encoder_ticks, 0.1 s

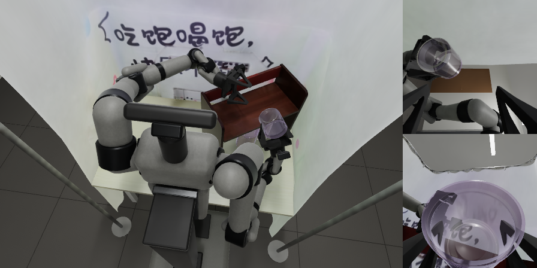R joints 44 13 20 -120 64 -59 -78, 275 -284 379, 45 36 82, 28 -93 25, 73. L joints -57 8 -57 -66 116 74 -34, 352 -179 438, -50 -86 2, 0 2 100, 89. Camera -276 -96 1112, 54 7 -84, 14 -99 0
2544,2193,2280,682,2778,1375,1163,73,1394,2144,1394,1300,3373,2888,1664,89

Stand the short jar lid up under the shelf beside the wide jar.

2577,2196,2296,714,2747,1362,1153,61,1380,2163,1371,1280,3382,2871,1642,90
